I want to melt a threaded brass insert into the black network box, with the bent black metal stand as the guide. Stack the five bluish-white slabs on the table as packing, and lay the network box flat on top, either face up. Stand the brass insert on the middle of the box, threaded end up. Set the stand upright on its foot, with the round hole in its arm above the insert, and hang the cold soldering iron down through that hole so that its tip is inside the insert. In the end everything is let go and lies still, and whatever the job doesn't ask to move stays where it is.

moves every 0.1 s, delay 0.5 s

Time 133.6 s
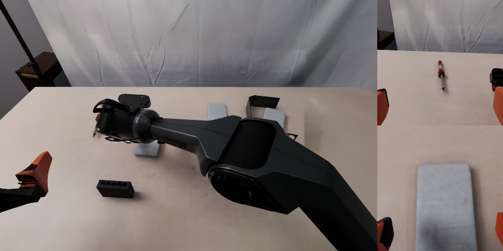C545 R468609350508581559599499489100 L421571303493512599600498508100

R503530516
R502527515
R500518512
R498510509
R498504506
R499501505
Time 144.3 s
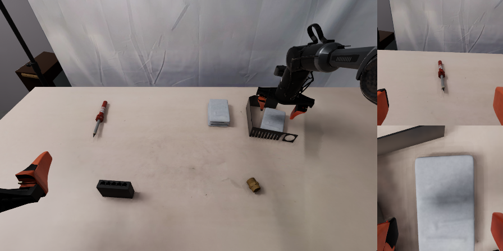C545 R577608374513596524590498457091 L421571303493512599600498508100

R501506501
R501511502
R501522504
R501531506
R502533506
R502532505
R502522503
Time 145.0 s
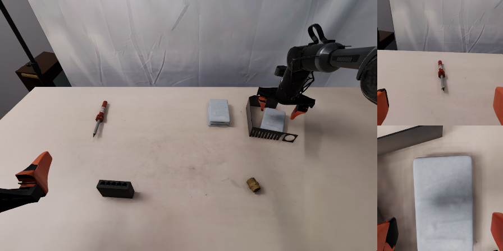C545 R577609374514596524590498457091 L421571303493512599600498508100

R502514503
R502506502
R502503502
R502502501
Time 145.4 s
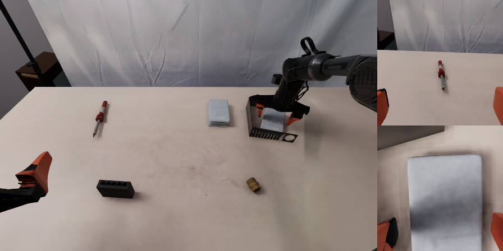C545 R577618375513596523591498458091 L421571303493512599600498508100

R501502501
R501502501
R501502501
R501501500
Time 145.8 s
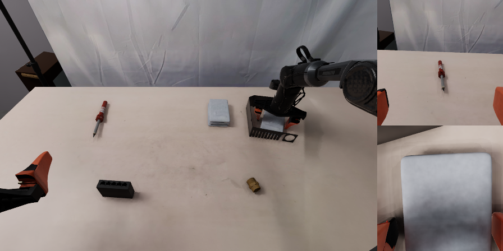C545 R578622376513596523591498458091 L421571303493512599600498508100

hold
hold
hold
hold
R500500500500500500460
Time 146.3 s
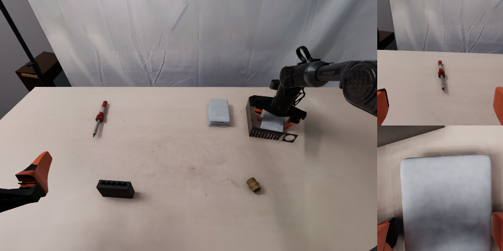C545 R578622376513596524590498457091 L421571303493512599600498508100

R500500500500500500460
R499500500500500500460
R499500500500500500460
R499500500500500500460
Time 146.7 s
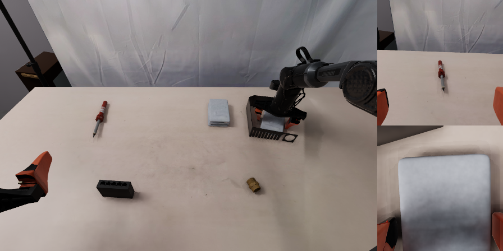C545 R578623376513596524590498457091 L421571303493512599600498508100

R499500500500500500460
R499495500
R499490500
R500478499
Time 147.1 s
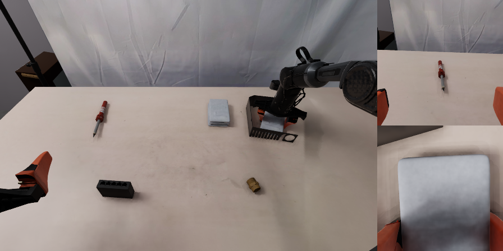C545 R578623376514596524590498457074 L421571303493512599600498508100

R500467499
R494454504502499500490
R487446509504497500490
R471444514507493501490
R456446518508489501490
R441455520507486501490
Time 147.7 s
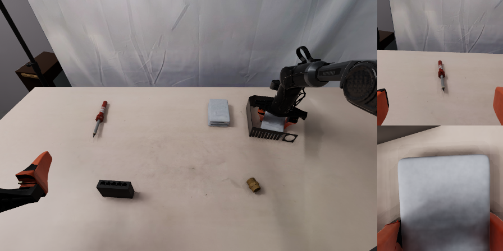C545 R578621375514596523590497457074 L421571303493512599600498508100

R433462520506484502490
R428481517503484502490
R428500514500484501490
R433518509497485500490
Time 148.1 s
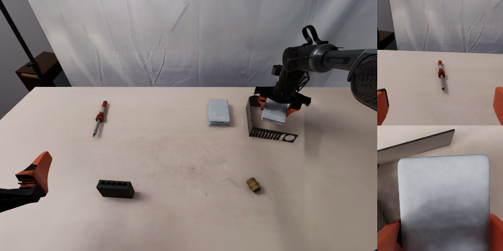C545 R575607378514595527591498460074 L421571303493512599600498508100

R438527505495486499490
R454523502496490499490
R467516500497493500490
R482505500498496501490
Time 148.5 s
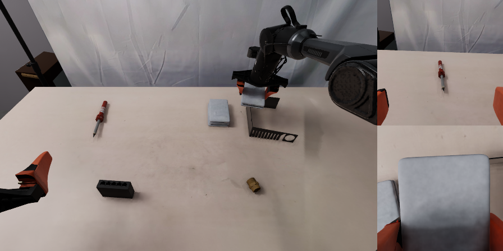C545 R553598386508593535597501476074 L421571303493512599600498508100

R493496501
R497493501
R498492501
R498493501
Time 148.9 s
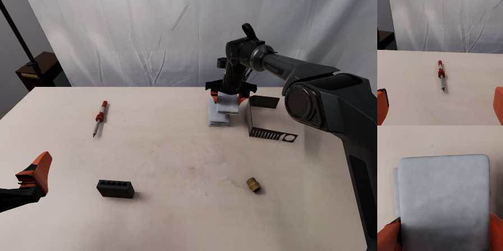C545 R534608388505595531599499490074 L421571303493512599600498508100

R498494500
R498495500
R499496500
R500496501
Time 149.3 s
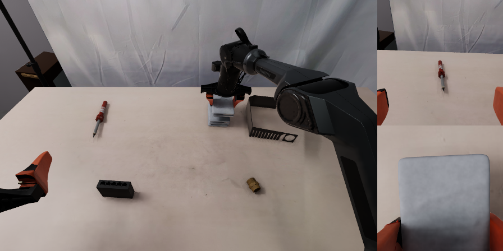C545 R532609388504595530600498491074 L421571303493512599600498508100

R500498501
R500498501
hold
hold
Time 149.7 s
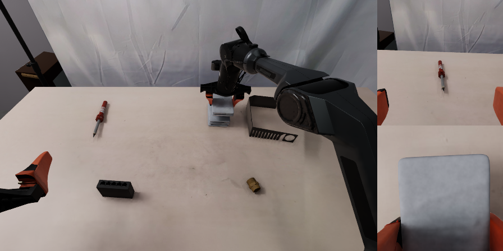C545 R531609388503595530600499492074 L421571303493512599600498508100

R501503500
R501505500
R501511500498500500490
R501516501
